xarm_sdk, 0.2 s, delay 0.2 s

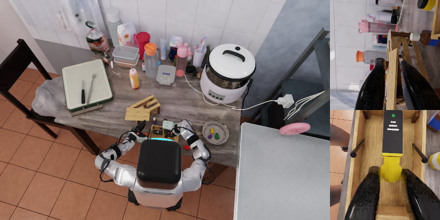R 323 -25 58, 7 57 -82, 99 -11 0, 24. L 360 116 104, 86 -51 -4, -7 -4 -100, 19. Camera -176 -20 1191, 51 1 -86, 6 -100 2
right.set_servo_cartesian([323.4, -25.4, 57.5, 179.8, -35.3, 83.8])
right.set_gripper_position(258)
left.set_servo_cartesian([360.2, 115.6, 104.1, -92.3, -3.7, -120.3])
left.set_gripper_position(208)

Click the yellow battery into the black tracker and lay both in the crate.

right.set_servo_cartesian([321.1, -27.3, 28.7, 181.3, -34.7, 81.9])
right.set_gripper_position(0)
left.set_servo_cartesian([360.6, 119.4, 95.6, -90.6, -0.6, -120.1])
left.set_gripper_position(203)
